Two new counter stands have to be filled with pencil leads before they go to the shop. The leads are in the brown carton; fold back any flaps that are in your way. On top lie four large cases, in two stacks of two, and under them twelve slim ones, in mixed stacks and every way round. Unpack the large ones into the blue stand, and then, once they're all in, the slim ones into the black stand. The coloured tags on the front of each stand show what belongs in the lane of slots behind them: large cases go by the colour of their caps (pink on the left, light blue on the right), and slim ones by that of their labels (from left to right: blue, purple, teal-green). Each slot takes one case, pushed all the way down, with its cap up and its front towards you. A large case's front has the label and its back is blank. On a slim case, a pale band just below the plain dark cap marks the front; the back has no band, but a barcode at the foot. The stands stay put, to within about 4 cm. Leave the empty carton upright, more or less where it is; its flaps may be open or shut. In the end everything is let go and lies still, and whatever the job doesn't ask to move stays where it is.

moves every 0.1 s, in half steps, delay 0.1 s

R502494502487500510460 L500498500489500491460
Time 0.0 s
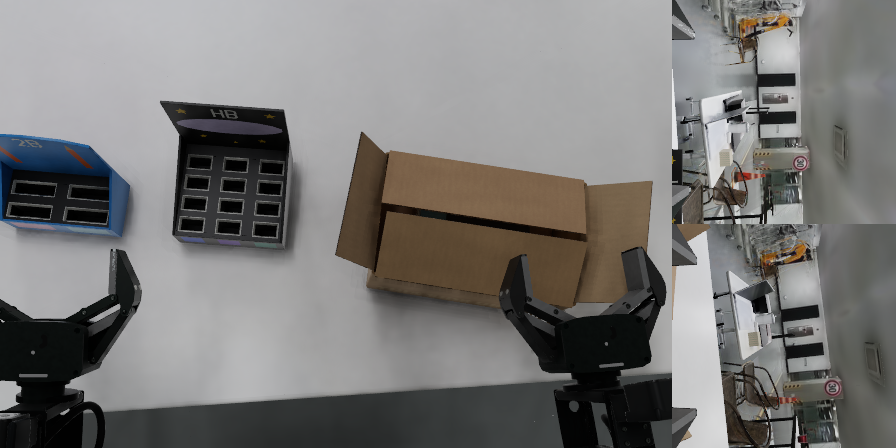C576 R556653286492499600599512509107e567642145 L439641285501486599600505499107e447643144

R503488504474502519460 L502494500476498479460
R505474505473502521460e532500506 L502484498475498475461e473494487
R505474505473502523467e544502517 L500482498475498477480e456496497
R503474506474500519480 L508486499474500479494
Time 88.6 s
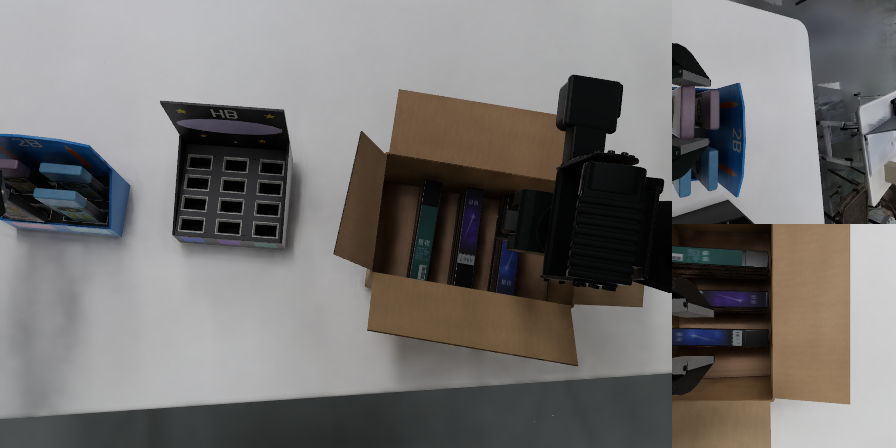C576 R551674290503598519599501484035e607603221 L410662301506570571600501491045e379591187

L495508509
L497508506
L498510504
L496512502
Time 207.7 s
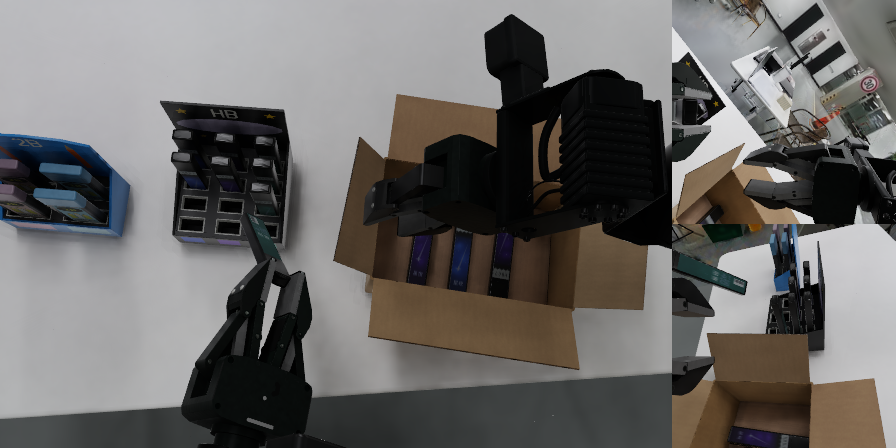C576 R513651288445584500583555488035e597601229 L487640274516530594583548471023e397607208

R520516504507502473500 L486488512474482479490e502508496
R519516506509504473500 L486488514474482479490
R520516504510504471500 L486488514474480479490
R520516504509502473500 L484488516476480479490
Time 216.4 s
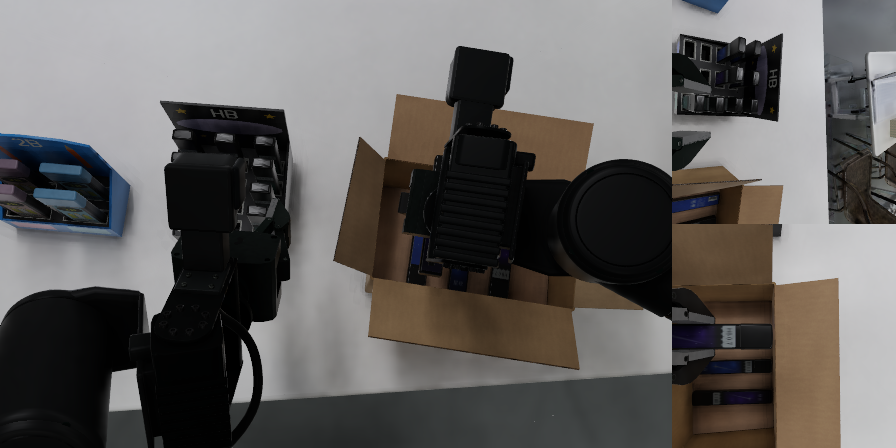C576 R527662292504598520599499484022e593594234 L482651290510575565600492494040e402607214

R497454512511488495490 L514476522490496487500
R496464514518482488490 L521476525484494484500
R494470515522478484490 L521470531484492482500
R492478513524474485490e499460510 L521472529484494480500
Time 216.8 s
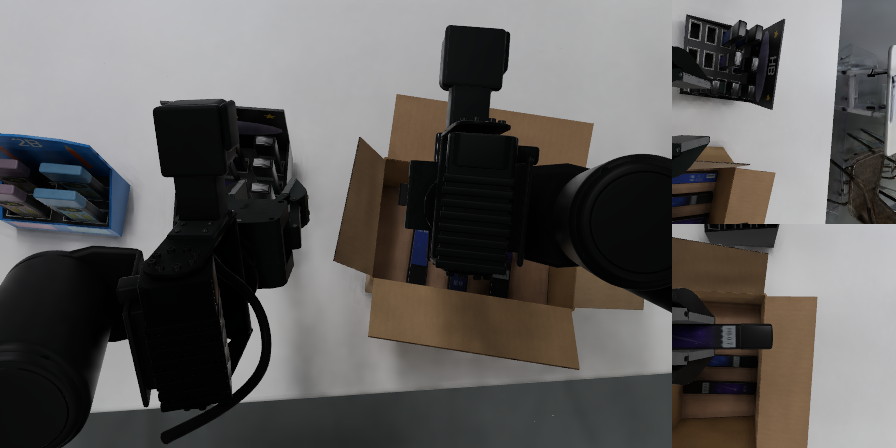C576 R526655295509595531600493494022e594589235 L486647294516580557598481499041e405606218

R490480515524474485490e499458510 L521472529484494480500
R498476518524476483490 L523472529484492482500
R492478515524474485490 L523472529482492482500e519480528
R490482513524474485490 L521474529482494480500e517476526
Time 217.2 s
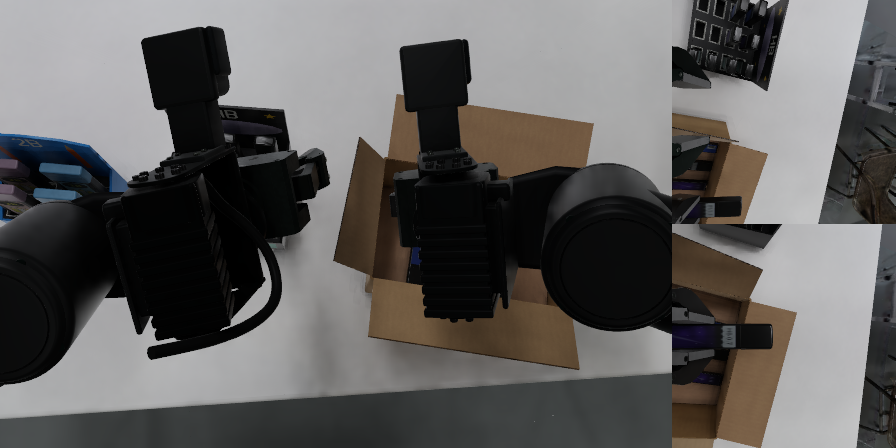C576 R525652298511586549598482510022e594584236 L492642299526585546594467507041e409604223

R492482513522474484490 L519474530484494480500
R493482511522474484490 L521476527482494482500
R492480513524476485490 L523472529482494482500
R493480511522476484490e500476504 L523472529482492480500
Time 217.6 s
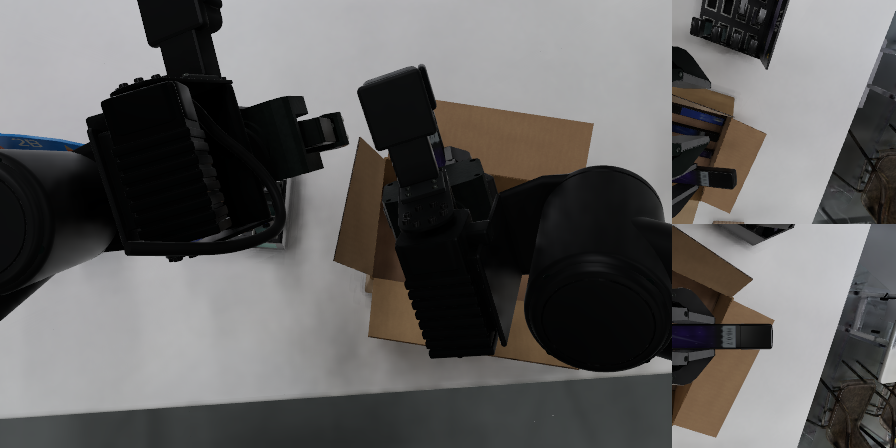C576 R523649301510575565592468523022e594582237 L497637304537586536588455516041e414601228

R492480513522476484490e500476504 L521474529482492480500
R492478515524474483490 L523474529482494480500
R495490505513484490490 L512482520491496489500
R496490503511488493490 L510482517493496491500
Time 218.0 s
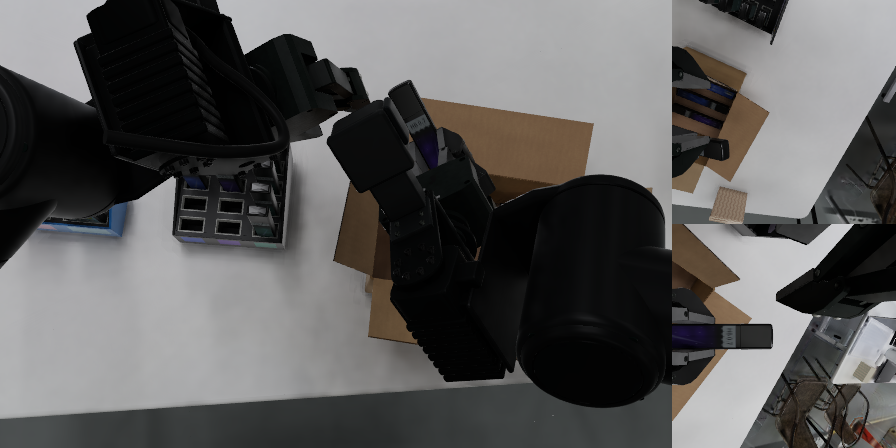C576 R522646303506565576584455531022e594579237 L501633308546584528581447525041e419599232

R497486510515484492490 L514482516489496489500
R497488508513484490490 L514482518489496489500
R500492504507492493490 L505490511495496493500
R498492504507494495490 L505490509495498493500e503488506
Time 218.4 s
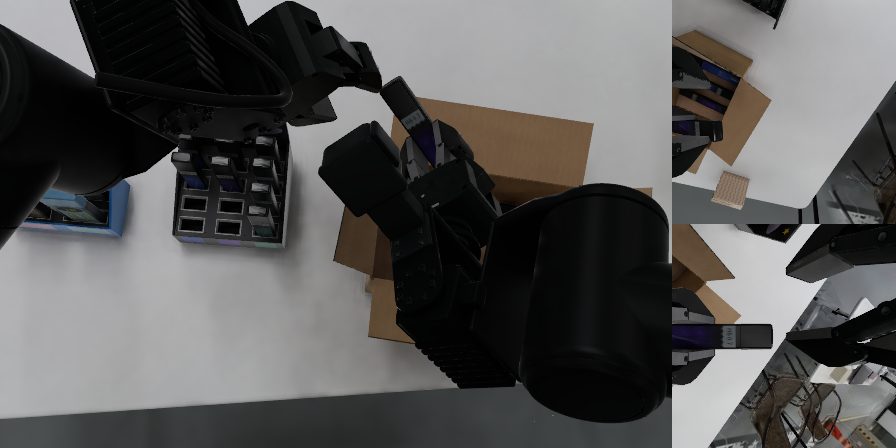C576 R522644305503558581578448534022e595578237 L503631311551583524577444530041e422598234

R495490505509492495490 L507488509493498493500e507488507
R496492503509490495490 L505490511495498493500
R498492504509490495490 L509490507493498493500
R500492504509490493490 L509488511493496493500
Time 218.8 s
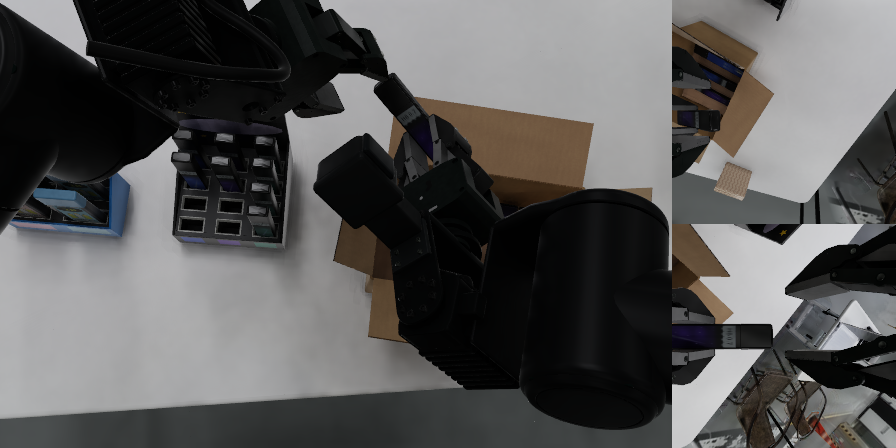C576 R521643306499553585574443536022e595578237 L505629312555581520574442534041e424596235

R500492504507492495490 L507488509497498494500
R500494502 L501494506
R500496502 L500496502
L502496500
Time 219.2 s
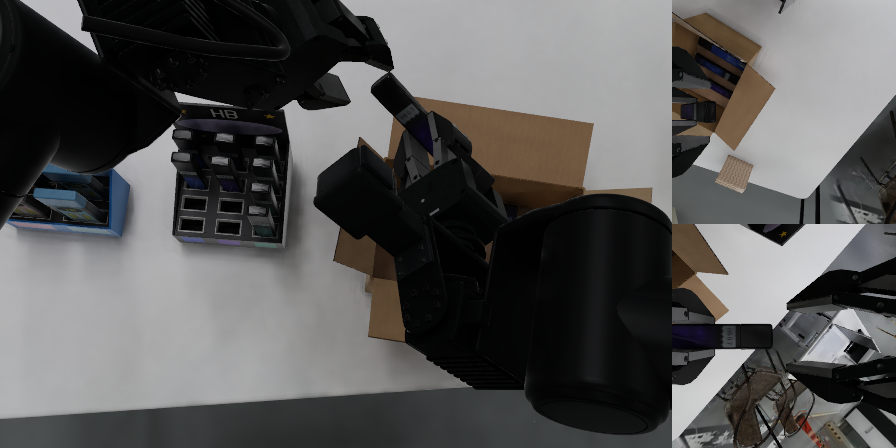C576 R521642306498551586572441537022e595577237 L506629313556580519572441536041e425596236

L502496500
L500496500
L500496500
hold
hold
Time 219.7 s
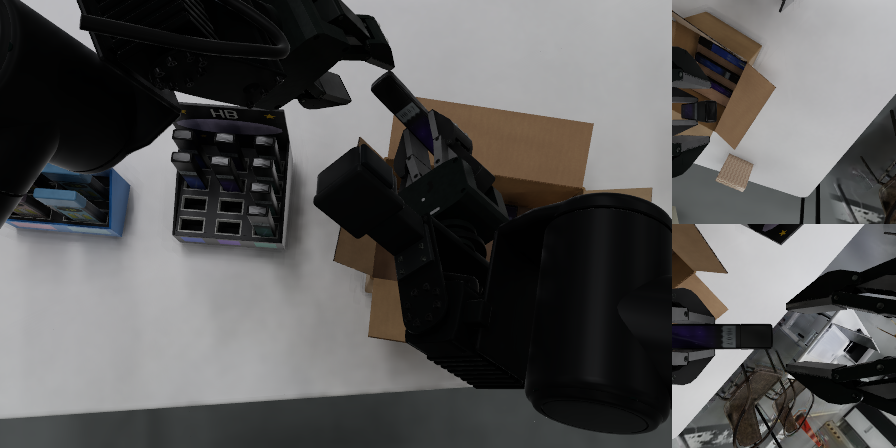C576 R521642306497550586572441537022e595577237 L506628313557580520572440536041e426596236

hold
L510514503
L519528506498498500500
L523540507
L521542507
L512526503498500502468
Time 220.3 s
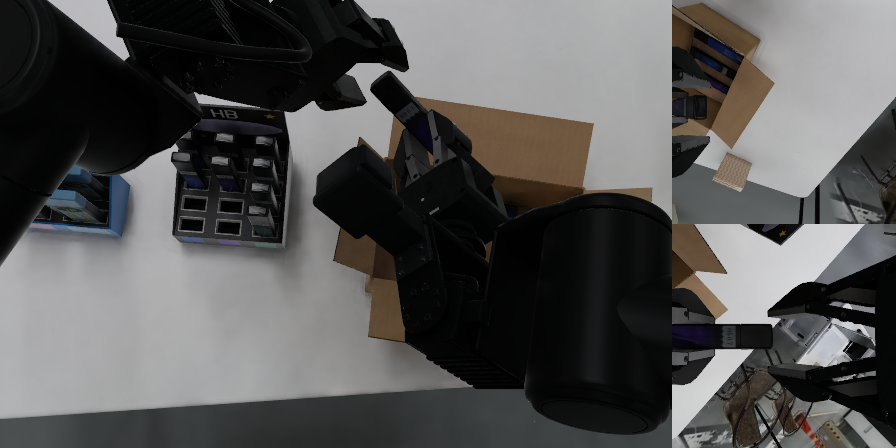C576 R521642306497550586572441537022e595577237 L510633315557579520571440537041e429597237

L504512498498500502468
L500504500500500502478
L502502500500500500488
L502502500500500500488
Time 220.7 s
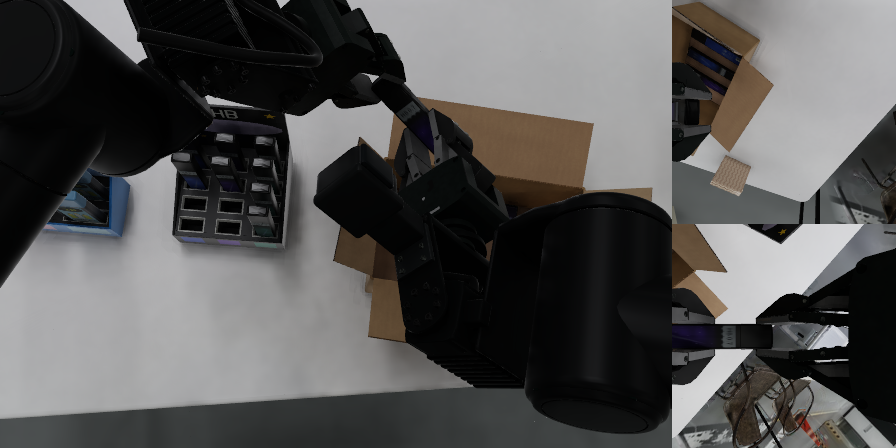C576 R521642306498550586572440537022e595577237 L511635315557580519571441537023e430597237

L502502500500500500488
R500500500500500500518
R500500500500500500518
R500500500500500500514
hold
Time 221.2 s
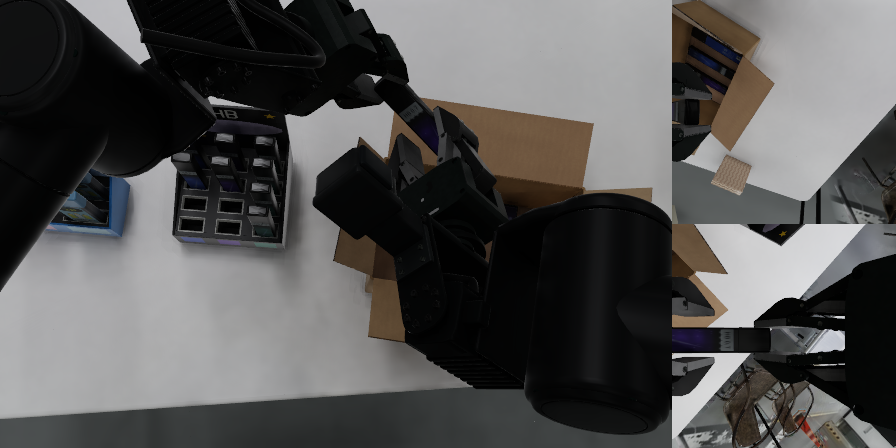C576 R521642306497551586571441537038e595577237 L511635315557580519571440537023e431597237

hold
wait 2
R501484474
R502468450
R499460439
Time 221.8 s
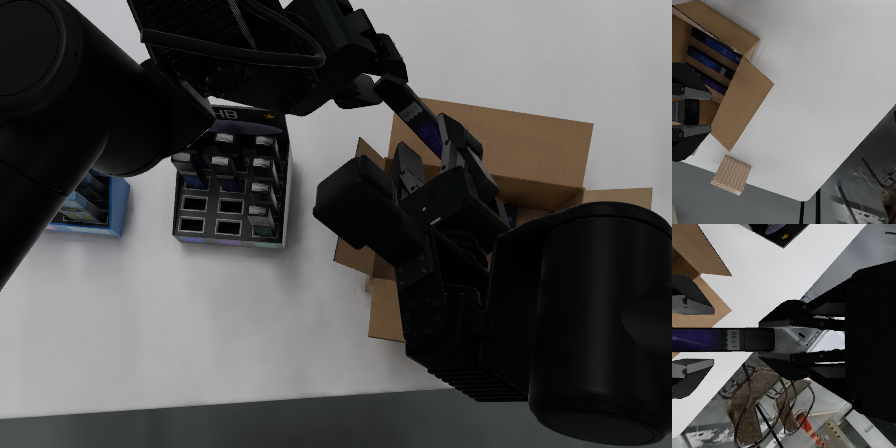C576 R521639301498551586571440537039e597576236 L511635315557580519571440537023e429598236

R515486461491510507495 L476496485511502511490
R528514483480520514495 L455492470521506523490
R535526496478526516500 L452490460523510525490
R536526498478526516500 L455490458523510525490
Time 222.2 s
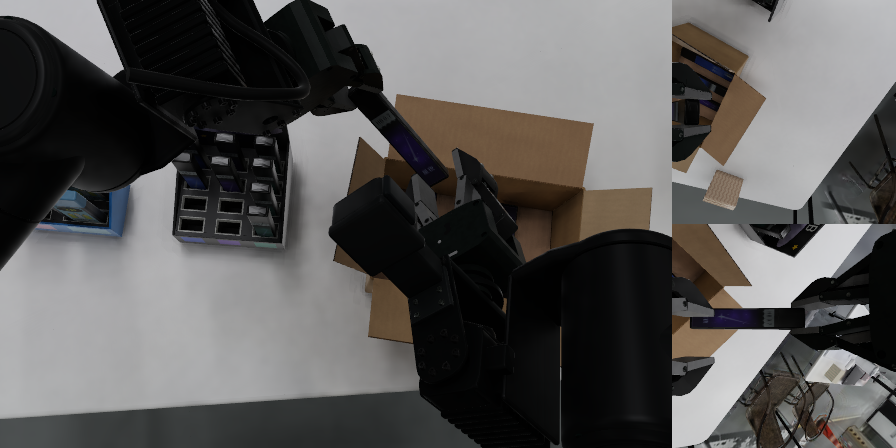C576 R525640295503560580580450534035e601576234 L503634311547584528580447528023e422598233

R535526496476526515500 L452490460523510525490
R535526496476526515500 L455490458523510525490
R534526498478526516500 L452490460525510525490
R537528496478526516500 L453492458525510525490
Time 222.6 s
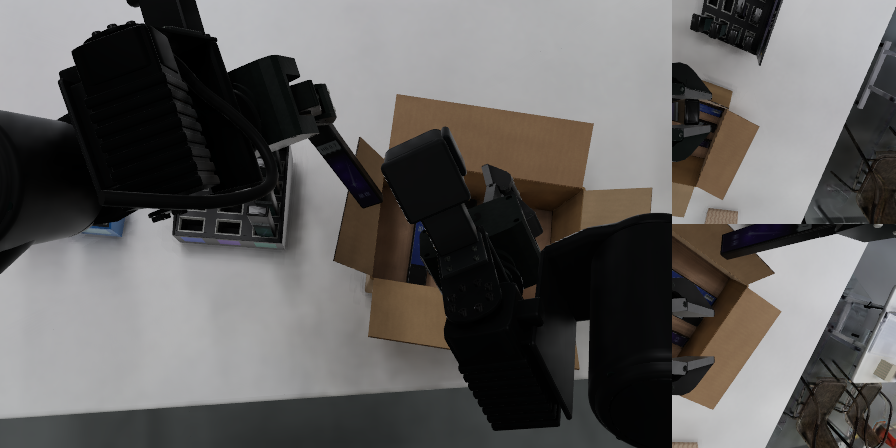C576 R532646293509574566590465526035e603578232 L492631304532585541590459514023e410597227

R537526496478526516500 L453496458523510525490
R537526496478526516500 L455500458523510525490
R535526496476526517500 L452508460523510525490
R535528496476526517500 L455516458521510525490e454484462
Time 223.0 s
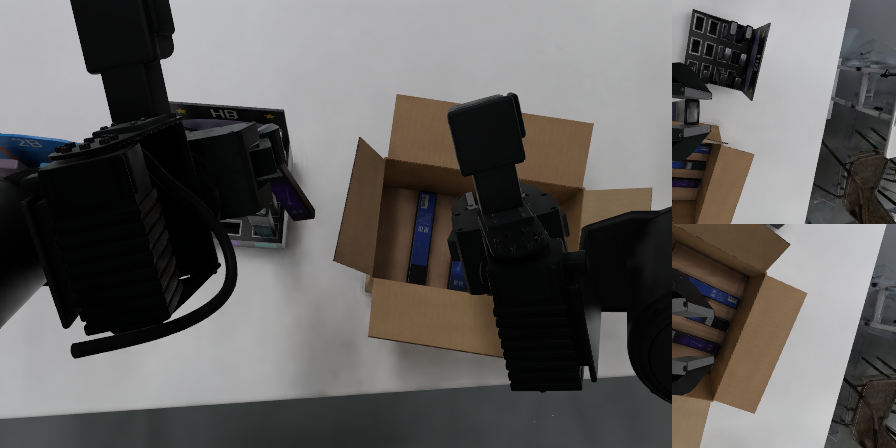C576 R539652291510586550597480515035e607580230 L481631297519581555597475503023e400595220

R536526498478526516500 L453522456521510527490e454484460
R537526496478526514500 L453520458523510527490
R537526496478526514500 L460530463519508522490
R537526496476526515500 L468542468516508518490
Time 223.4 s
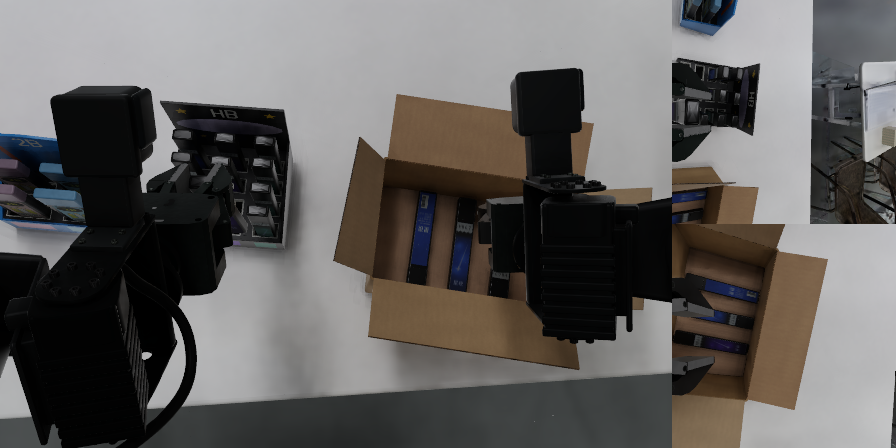C576 R545657290508594533600492499035e609581228 L471635290507573568600495495023e393594212

R530530498480522514500 L484560482509506509490
R524532501487516509500 L497572494
R521532496489512507500 L498570500498500502490
R512518497494508503500 L500540498
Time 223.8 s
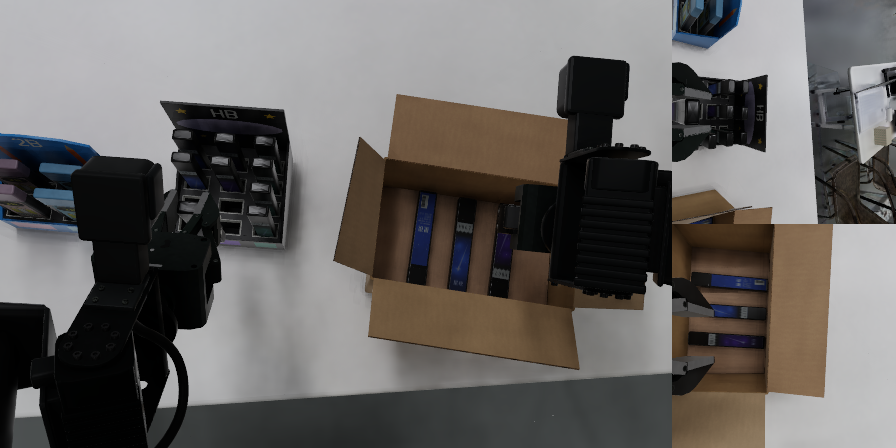C576 R550663289504598521599499487035e610583227 L468647289505570571600500493023e391597208

R508524499 L504530498
R504532500 L505532505
R504534498498502502500 L504538502
R502528498 L502530500
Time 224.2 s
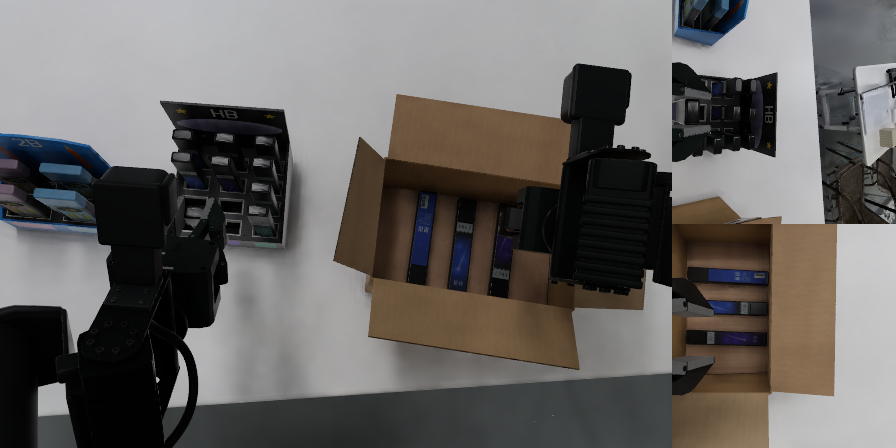C576 R550668289503598520599500486035e610585227 L468653290505570571600500493023e392600208

R504522498 L502524500
R502520498 L504520500
R502518500 L504518500
R502516500 L504516498
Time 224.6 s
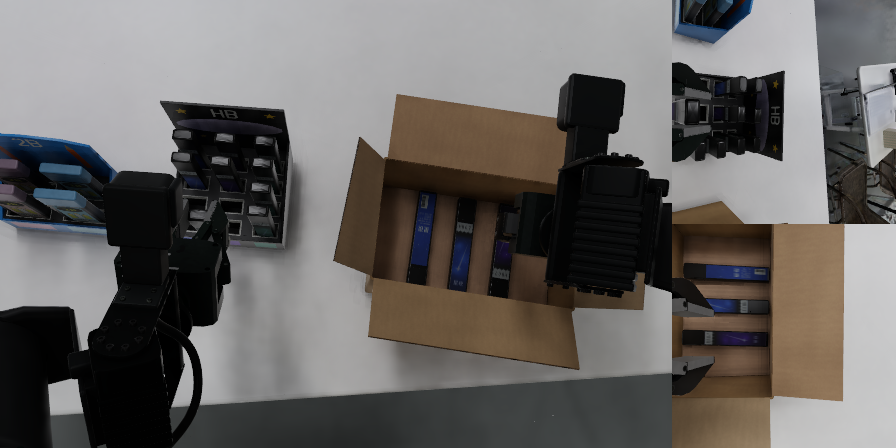C576 R551672289503598520599500485035e609586227 L468657290505570571600500493023e393602208

R502516500 L504516498
R504516500498502500500 L504516500
R502510498 L504510500
R502506498 L504504498
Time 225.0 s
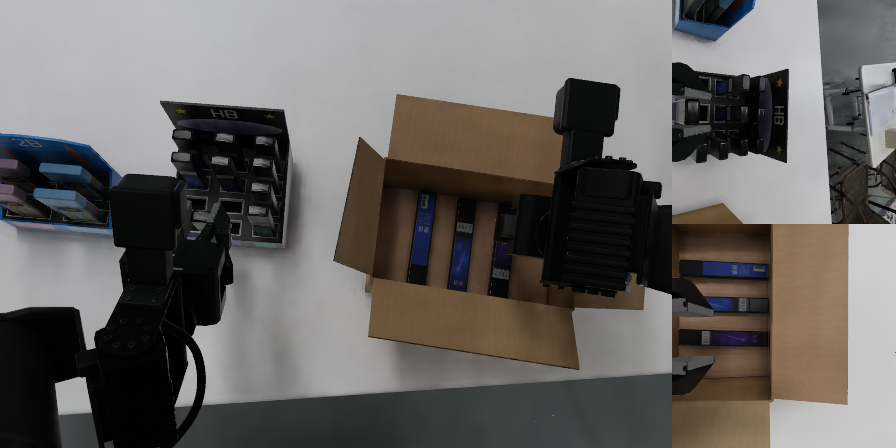C576 R551674289503598519599500485035e608587227 L468660291505571571600500493023e393602208

L504502498
L502502498
L502502498
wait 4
R500506500 L502500504
R500512500 L503500510
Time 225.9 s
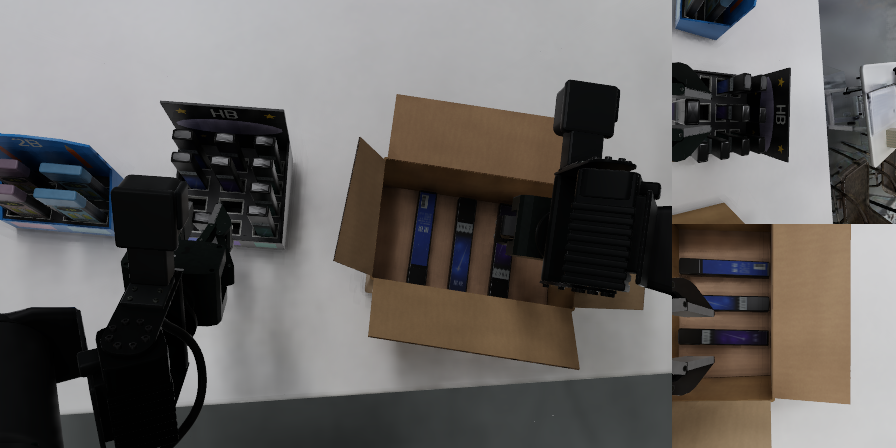C576 R551675289503598519599500485035e608588227 L468660291505571571600500493023e394603208

R502514500 L501500512
R502514502 L501498512
R502514502 L500498514
R500514500 L500498514
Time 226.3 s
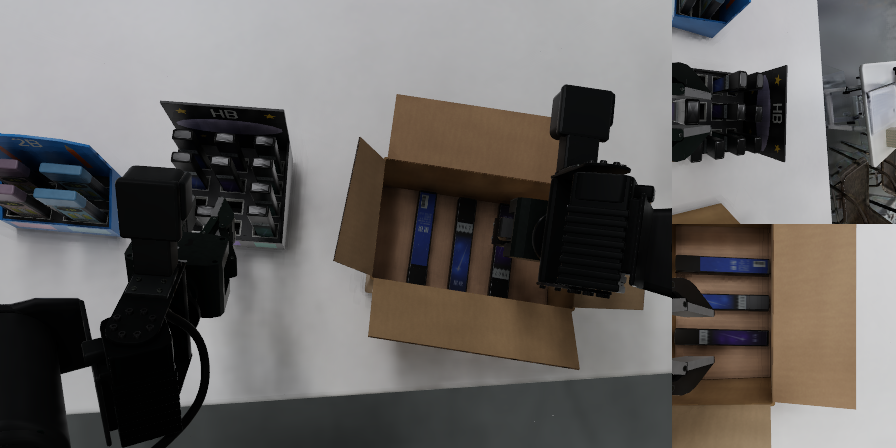C576 R551678289503598519599500485035e607589227 L469660293505571570600500492023e395603209

R500514500 L498498514
R500514502 L500498514
R502514502 L500498514
R502514502 L500498514
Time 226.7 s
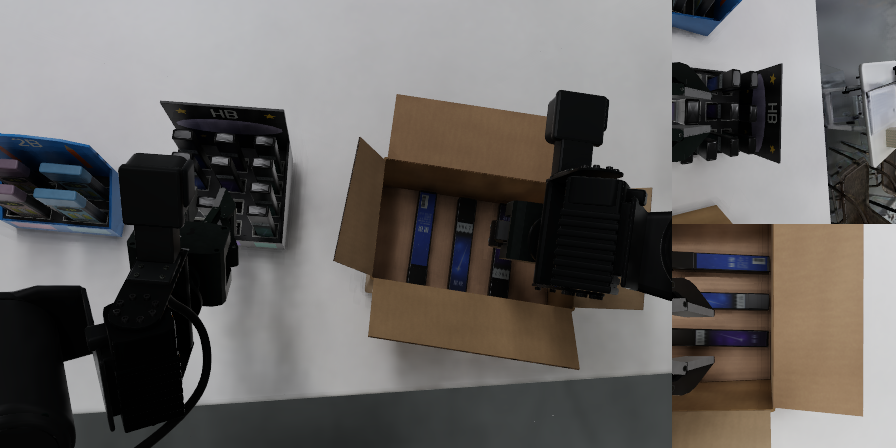C576 R551680289503598519599500485035e607590228 L469661295505571570600500492023e396603210

R502514502 L498498514
R502514500500502500500 L500496514
R502514500 L500496514
R502514502 L500496514
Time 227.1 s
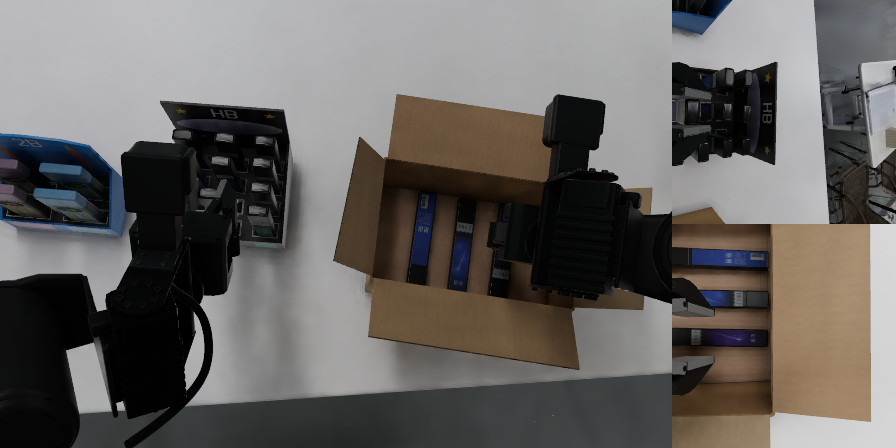C576 R551683289503598518599500484035e606591228 L469661298505571570600500492023e397603212

R500514502 L498498514
R500514500 L500498514
R500514500 L500500514
R502514502 L500498514
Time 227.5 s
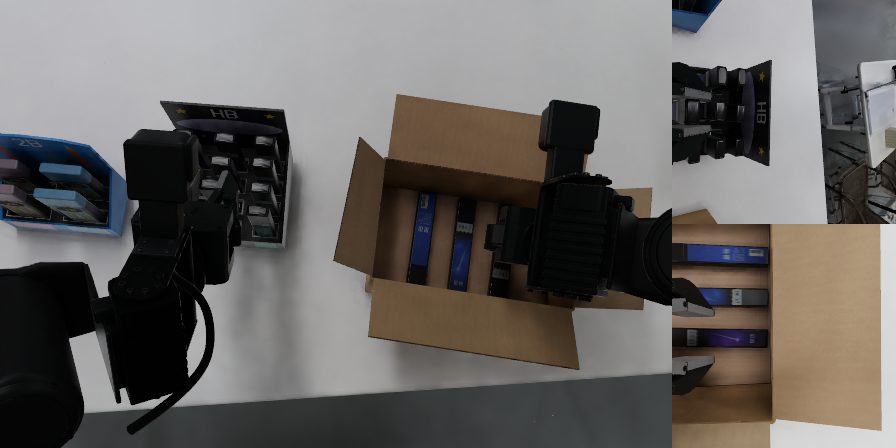C576 R551686289503598518599500484035e605592228 L469661300505571570600500492023e398603213

R502514502 L499502512
R502514502 L499504512
R502514500 L499504510
R502514500500502500500 L499506506
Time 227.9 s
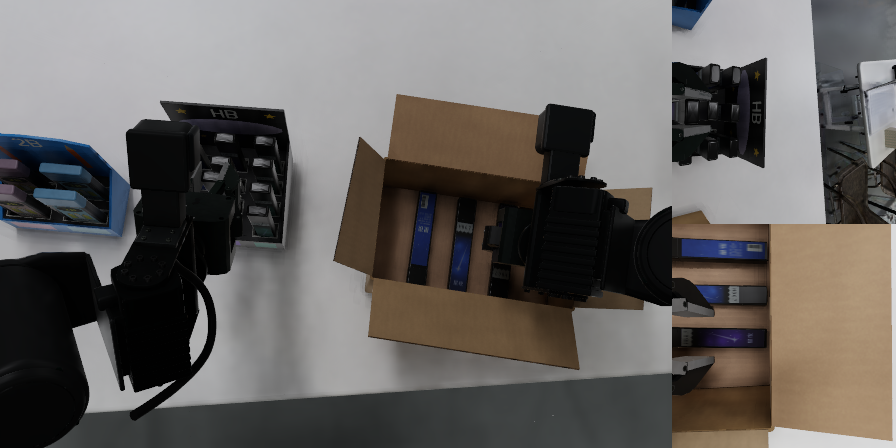C576 R551689289503598518599500484035e604593228 L469662302505571571600500493023e399604214

R500514502 L500510504
R500514502 L500512502
R502514502 L500514500
R502514500 L498514500
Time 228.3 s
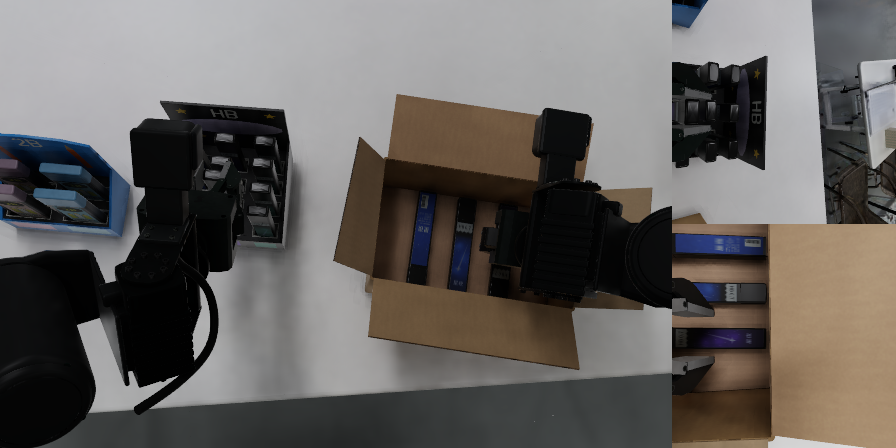C576 R551692290503598518599500483035e603595228 L470664303505570571600500493023e399605214

R502514500 L498512500
R500514500 L498512500
R502514502 L500512500
R500514500e497516496 L500514498
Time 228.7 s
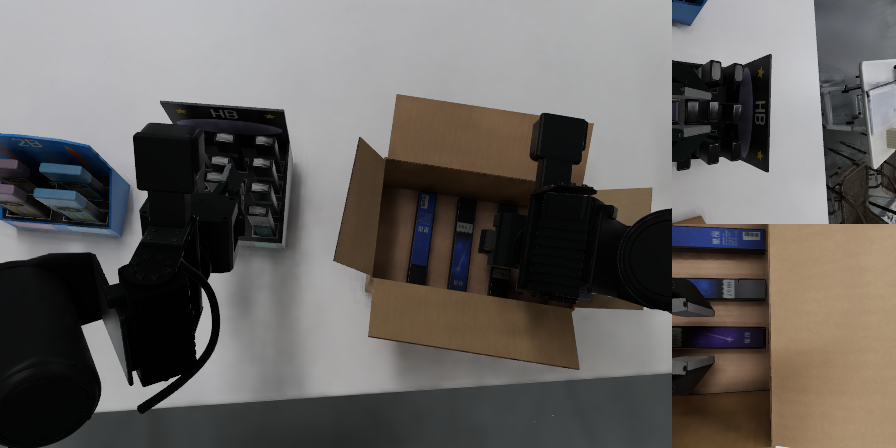C576 R551695290503598518599500483035e602596228 L469666303505571571600500493023e400605214

R502514500e497516496 L500514500
R498514500 L498514500
R498512502 L498512500
R498512500 L498514500
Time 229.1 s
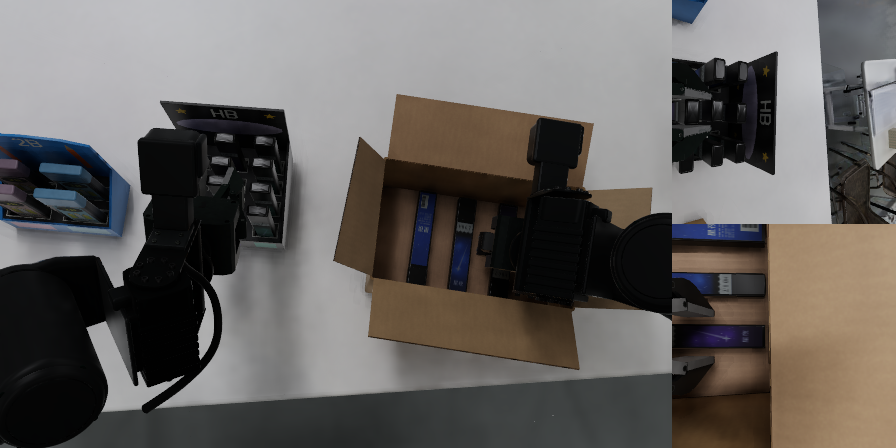C576 R551697290503598518599500483035e601598228 L469669303505571571600500493023e400606213

R500512500 L500514500
R502514500 L498514498
R502508502500502498475 L500508500500498500514
R502502500500502498475 L498502500500498500508
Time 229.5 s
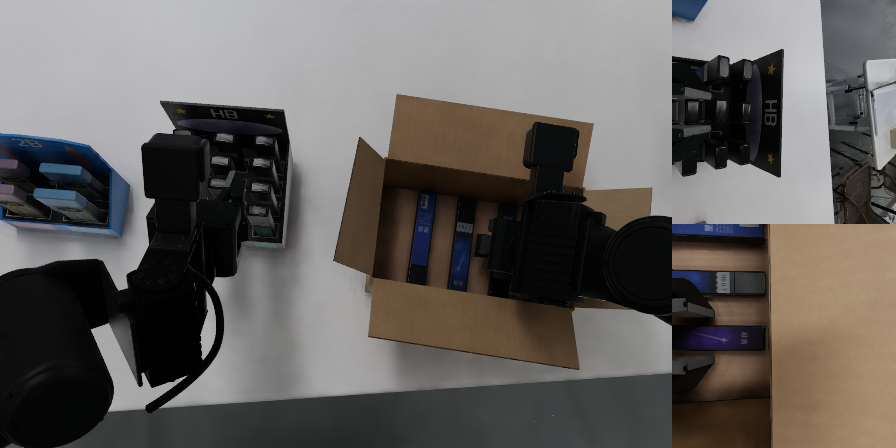C576 R551700290503598518599500483026e600599228 L470671303505571571600499493024e401607213

R500500500502500500484 L498500500500500500505
R500500500500500500488
R500500500500500500488
R500500500500500500488
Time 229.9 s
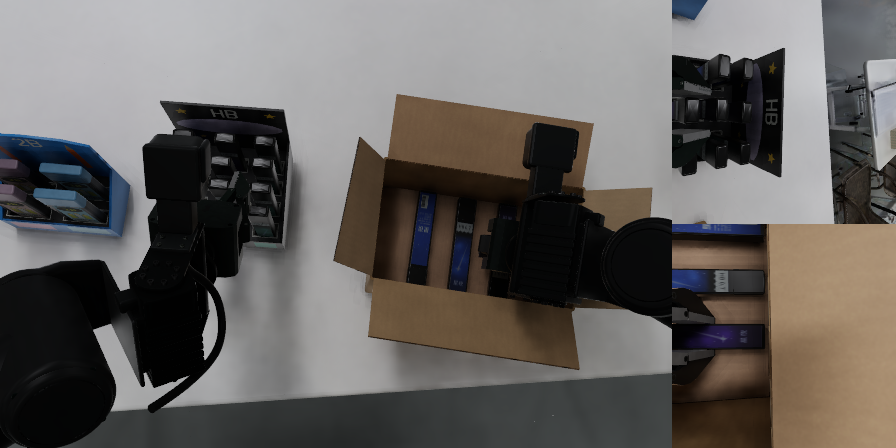C576 R551700290503598518598500482022e600600228 L470671303505571571600499493030e401607213

hold
hold
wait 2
R500468500 L499470490
R500436500 L498440480
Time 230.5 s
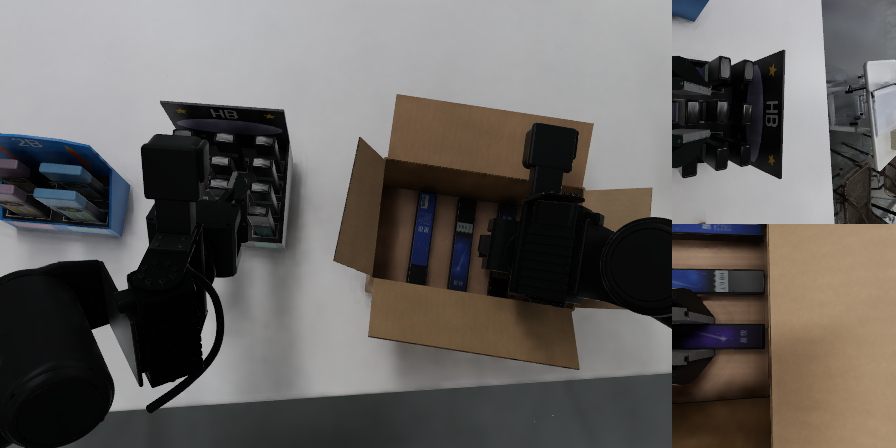C576 R552698289504598518598499483023e601598228 L469670301505571570600500493030e400606213

R499402508 L500416480
R497388508 L501412478
R497398510 L504434486501496494512
R497414508e521478490 L506456497501492490512
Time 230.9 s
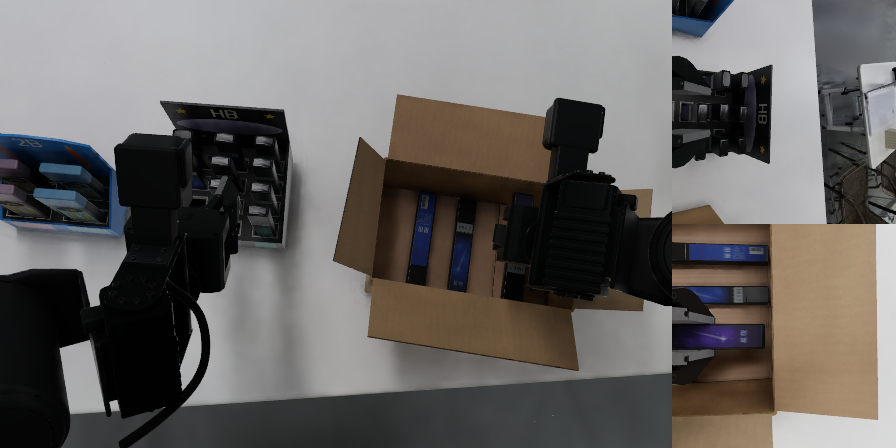C576 R551679289504598518598499482023e607592227 L469655297505571570600498494034e396602211

R499420506e519484490 L504468498501492488508
R498450504 L502480498501496492500
R495450505 L503490504501492488500
R494434503502502504490 L507490507500488482500
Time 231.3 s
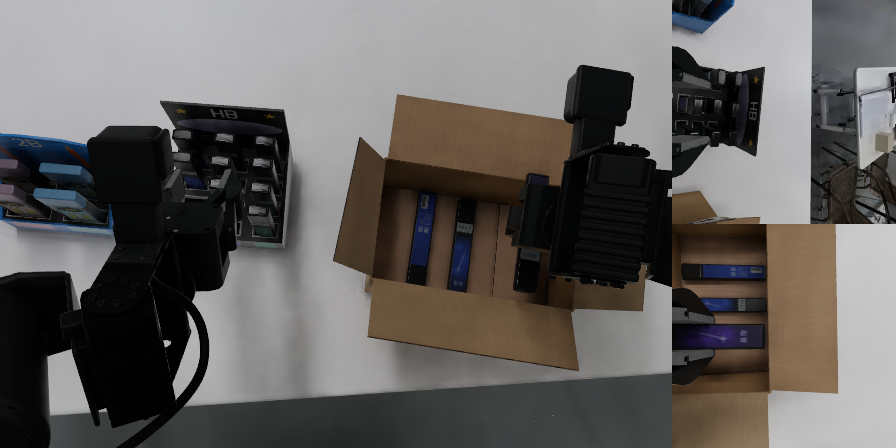C576 R551668289504598518598499482023e610588226 L470650297507570571600491500041e395601210

R493428511503502504490 L509492507500488482500
R482448520507510511490 L513488510501486478500
R465462526510516521490 L515488510499484474500
R456474529511520527490 L515486512501482472500
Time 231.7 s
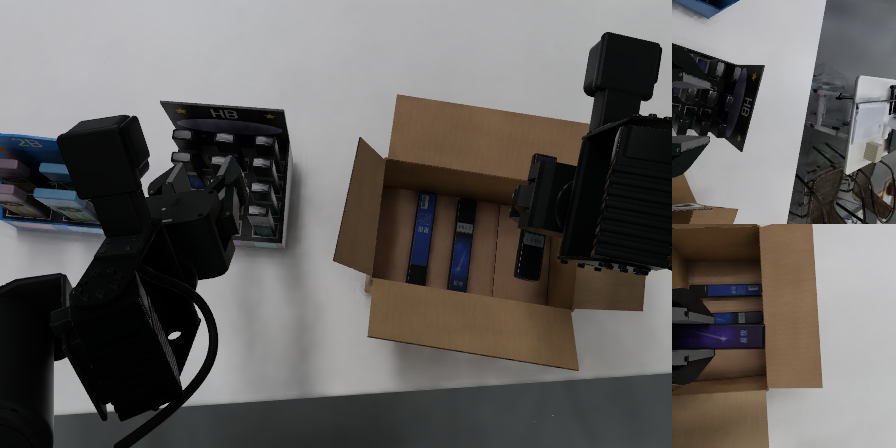C576 R547657292496597522597509476023e611586225 L471648299510568572596475510041e395604209

R456482529511524527490 L517486512501482472500
R454488529509524529490 L517488510499482472500
R452488529509522529490 L515486512499482472500
R450488528511522527490 L515486512501482472500
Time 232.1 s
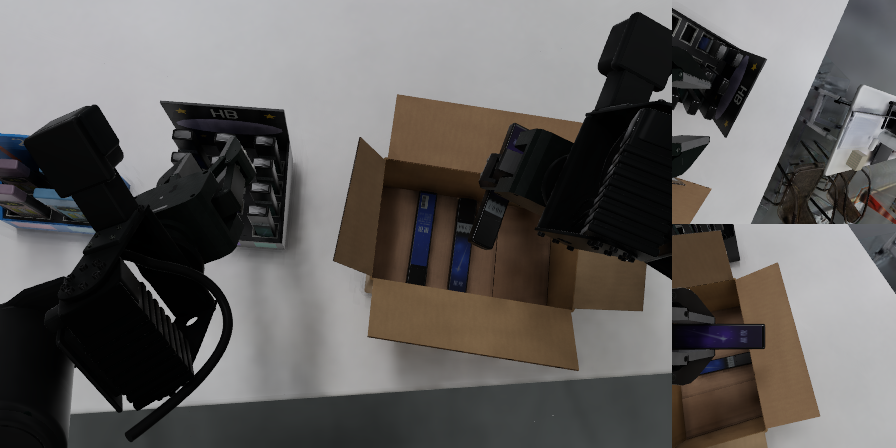C576 R538654299481593532587531461023e611589224 L474645301513566574587456523041e397608209

R449488526511522529490 L515486512501482472500
R451488526511522529490 L517488510499484472500
R450488528509522529490 L517486512501482472500
R448488528509522529490 L514486514501482472500
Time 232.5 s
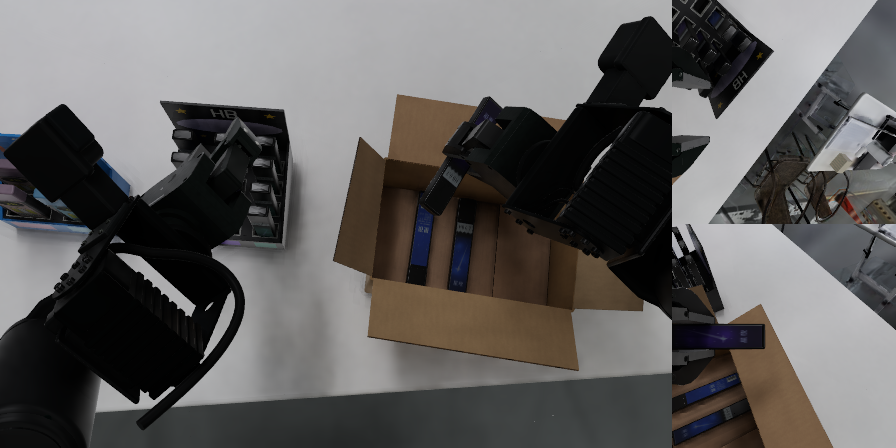C576 R528651306469584543571551451023e609595224 L476642304516562577573440533041e401612208

R450488528511522529490e476544499 L515488512499482472500
R449488526509522529490e472548497 L510488513499480472500
R449492526509522529490 L512490514501482472500
R448490528511522529490 L512490514501482472500
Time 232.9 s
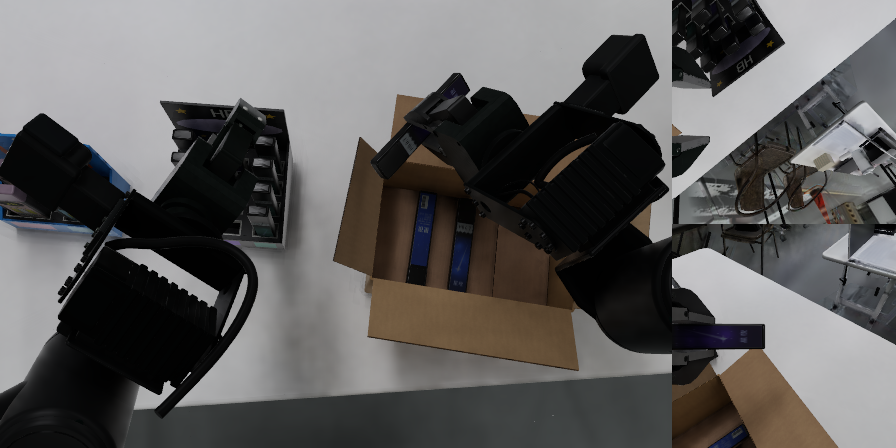C576 R519648313460573556549568446022e604603224 L479639307518557580554426541041e406618208

R453490527509524529490 L511490511499480472500
R454490529509524529490 L512488514499482472500
R452490531509522529490 L512488514499482472500
R456492527509520525490 L509490513499482474500
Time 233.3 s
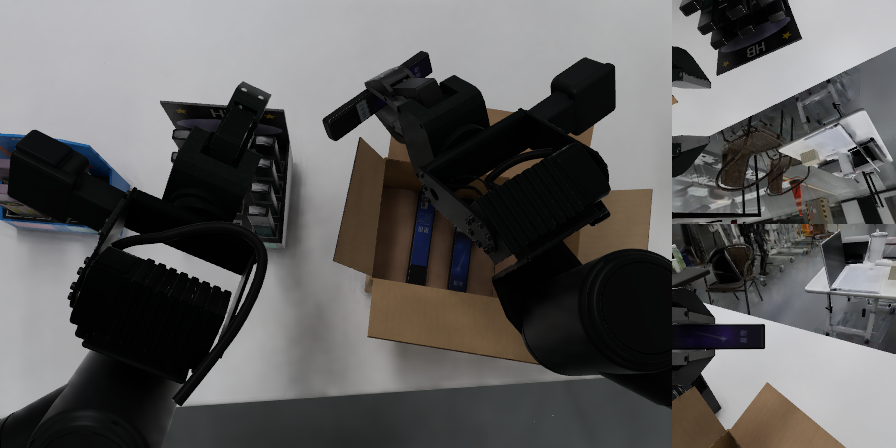C576 R509646319457559568524581446022e596610224 L481637309518554582532418547041e412623208

R463492522507518523490 L509492511501486478500
R472494519504514519490 L507494509500488484500
R485498510501508510490 L503498504499492490500
R489498511501508508490e476520495 L503498504499494492500
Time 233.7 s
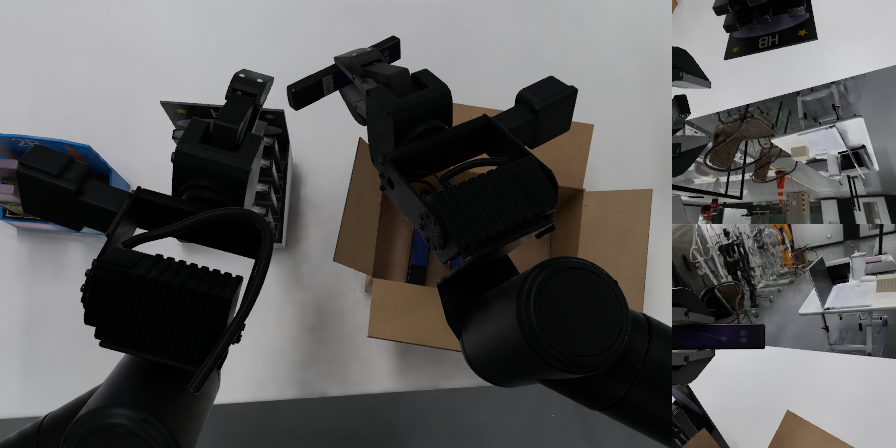C576 R503644322457551575508585447023e588616224 L483635311518551584518414548041e417626208

R488496513503508508490e474520495 L501496506499494490500
R485498510503508510490 L503496504501494490500
R489498511503508508490 L502498504501494492500
R489498509501506508490 L503498504499494494500
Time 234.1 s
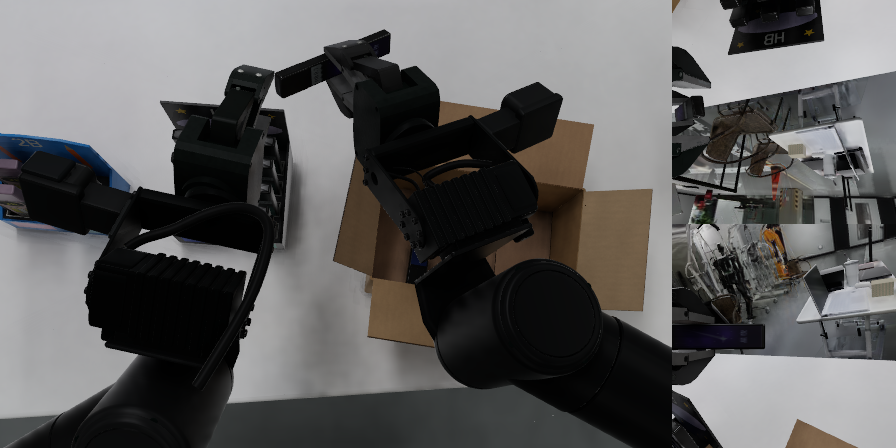C576 R500643324458546578500586449023e584619223 L484634311517550585511413549041e419628208

R491498509501506508490 L501496506499494492500
R491496511503508508490 L501496506501496492500
R493498505502504504490
hold
